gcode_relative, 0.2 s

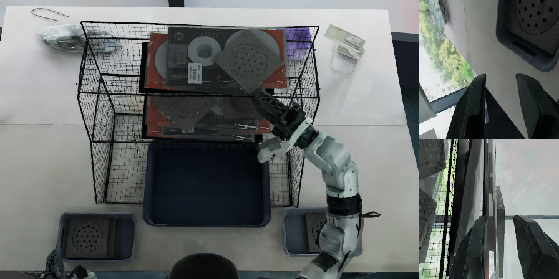R 402 -94 404, 66 75 7, -7 -3 100, 25. L 145 342 126, 83 16 -53, -54 -2 -84, 26. Camera -1 4 1147, 39 -1 -92, -1 -100 1

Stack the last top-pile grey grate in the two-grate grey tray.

T1 G91 G1 X3.7 Y4.1 Z-0.4 A-0.1 B-0.2 C0.0 S26.1
T2 G91 G1 X0.0 Y0.0 Z0.0 A0.0 B0.0 C0.0 S26.5
